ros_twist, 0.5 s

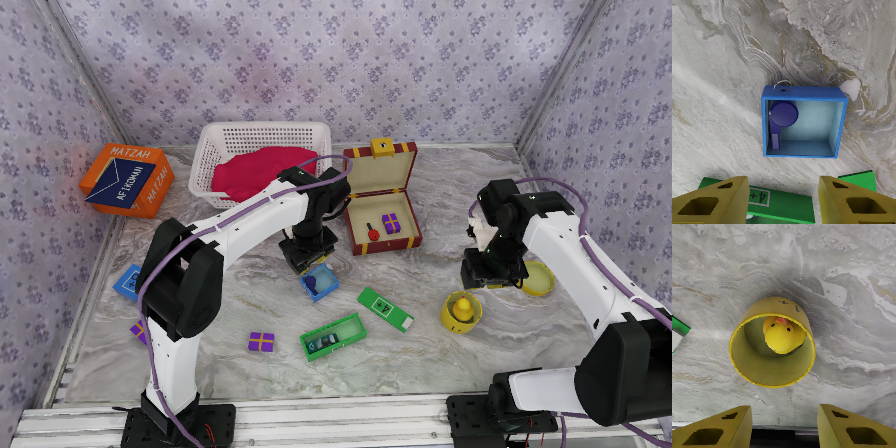R 217 -281 143, 0 0 -100, 3 -100 0, 31. L 292 58 108, -1 -1 -100, 59 -81 0, 33. Camera -122 35 848, 57 -4 -82, -4 -100 2

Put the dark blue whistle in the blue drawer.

right_twist: {linear: {x: 0.000, y: 0.000, z: 0.000}, angular: {x: 0.00, y: 0.00, z: 0.00}}
right_gripper: {position: 0.031}
left_twist: {linear: {x: 0.000, y: 0.000, z: 0.001}, angular: {x: 0.00, y: 0.00, z: 0.00}}
left_gripper: {position: 0.031}
